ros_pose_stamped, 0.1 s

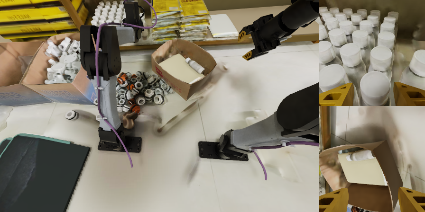R 337 -257 184, 42 19 -89, -81 -35 -46, 50. L 651 242 115, 91 32 -25, 33 -94 0, 39. Camera -70 14 482, 45 8 -89, 7 -100 -5
right_pose: {position: {x: 0.3372, y: -0.2570, z: 0.1842}, orientation: {x: -0.813, y: 0.532, z: -0.128, w: 0.200}}
right_gripper: {position: 0.0497}
left_pose: {position: {x: 0.6513, y: 0.2422, z: 0.1153}, orientation: {x: -0.780, y: -0.132, z: -0.603, w: 0.102}}
left_gripper: {position: 0.0388}

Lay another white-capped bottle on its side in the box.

right_pose: {position: {x: 0.3373, y: -0.2570, z: 0.1841}, orientation: {x: -0.813, y: 0.532, z: -0.128, w: 0.199}}
left_pose: {position: {x: 0.6563, y: 0.2439, z: 0.1208}, orientation: {x: -0.773, y: -0.129, z: -0.613, w: 0.100}}
left_gripper: {position: 0.0000}
